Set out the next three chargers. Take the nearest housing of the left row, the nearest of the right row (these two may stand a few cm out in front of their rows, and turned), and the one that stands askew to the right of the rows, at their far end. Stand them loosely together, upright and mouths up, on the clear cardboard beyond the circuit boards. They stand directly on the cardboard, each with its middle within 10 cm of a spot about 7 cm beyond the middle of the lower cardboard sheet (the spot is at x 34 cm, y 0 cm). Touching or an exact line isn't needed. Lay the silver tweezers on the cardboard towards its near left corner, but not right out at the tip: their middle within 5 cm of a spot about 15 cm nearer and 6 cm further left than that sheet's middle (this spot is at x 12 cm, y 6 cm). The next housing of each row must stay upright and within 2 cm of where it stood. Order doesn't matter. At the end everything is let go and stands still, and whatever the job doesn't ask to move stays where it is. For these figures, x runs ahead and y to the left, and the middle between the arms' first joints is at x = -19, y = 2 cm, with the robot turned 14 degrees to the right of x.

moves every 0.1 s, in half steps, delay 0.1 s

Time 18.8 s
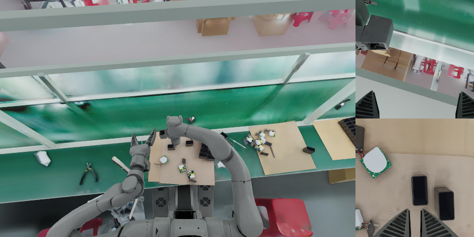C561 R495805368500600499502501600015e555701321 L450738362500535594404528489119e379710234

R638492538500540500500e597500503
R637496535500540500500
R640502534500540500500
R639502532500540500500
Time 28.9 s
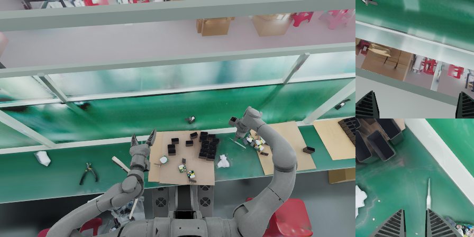C561 R603804379500600500559500581030e614697302 L450738362500535594404528489119e379710234

R547508509
R518504500
hold
hold
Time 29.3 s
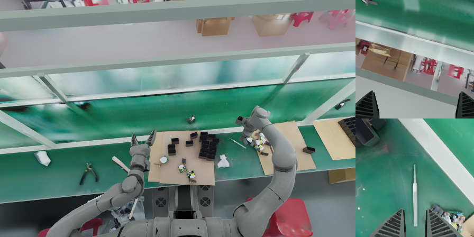C561 R612805380500600500560500580031e615700301 L450738362500535594404528489119e379710234

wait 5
R500530500
R502558501
R497588501499498502500
R493602501
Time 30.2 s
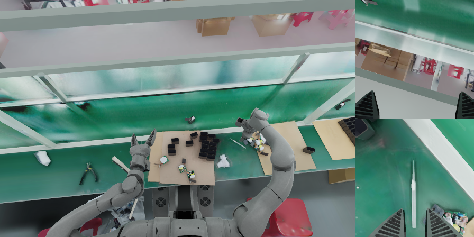C561 R613812380501600500559499581031e615703302 L450738362500535594404528489119e379710234

R492588498
R493564496
R491538500
R490524502
